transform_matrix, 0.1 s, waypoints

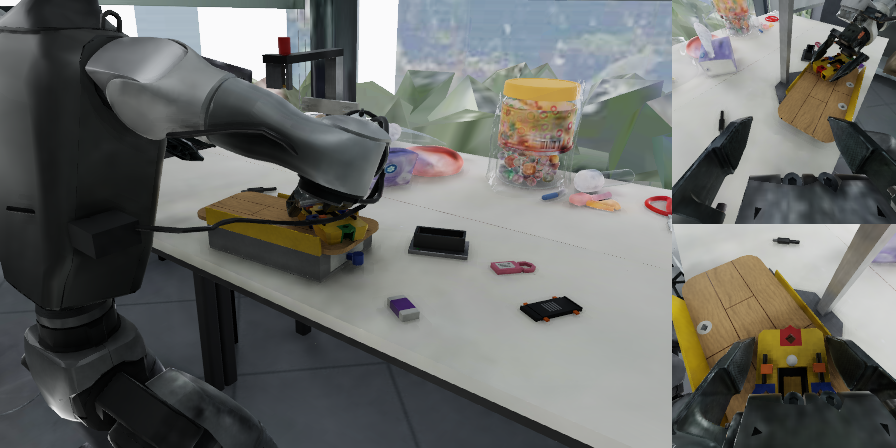R 281 -92 67, 31 69 -65, 91 -41 0, 77. L 238 115 130, 55 -69 -48, -78 -63 0, 83. Camera -289 -607 359, 71 59 -38, 64 -77 0
right matrix: 0.271 0.912 0.308 0.281 0.594 -0.410 0.692 -0.092 0.758 -0.005 -0.653 0.067; gripper: 0.077
left matrix: 0.304 -0.780 0.547 0.238 -0.373 -0.626 -0.685 0.115 0.877 0.004 -0.481 0.130; gripper: 0.083

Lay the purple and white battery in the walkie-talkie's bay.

right matrix: 0.271 0.911 0.311 0.264 0.592 -0.412 0.692 -0.119 0.759 -0.004 -0.651 0.107; gripper: 0.071
left matrix: 0.310 -0.780 0.544 0.238 -0.367 -0.626 -0.688 0.115 0.877 0.014 -0.480 0.130; gripper: 0.084
